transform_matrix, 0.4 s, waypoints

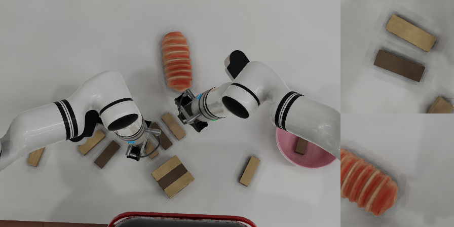R 363 -5 41, 10 29 -95, -74 -61 -26, 0. L 293 83 41, -2 -8 -100, 96 -27 0, 0. Camera 104 15 1061, 25 1 -97, 4 -100 0
right matrix: 0.661 -0.744 0.099 0.363 -0.734 -0.615 0.288 -0.005 -0.154 -0.263 -0.952 0.041; gripper: 0.000
left matrix: 0.274 0.962 -0.018 0.293 0.958 -0.274 -0.080 0.083 -0.082 0.005 -0.997 0.041; gripper: 0.000

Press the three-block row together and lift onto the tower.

right matrix: 0.656 -0.747 0.104 0.362 -0.740 -0.610 0.284 -0.005 -0.149 -0.263 -0.953 0.042
left matrix: -0.376 0.926 0.023 0.283 0.909 0.374 -0.186 0.091 -0.181 -0.049 -0.982 0.040
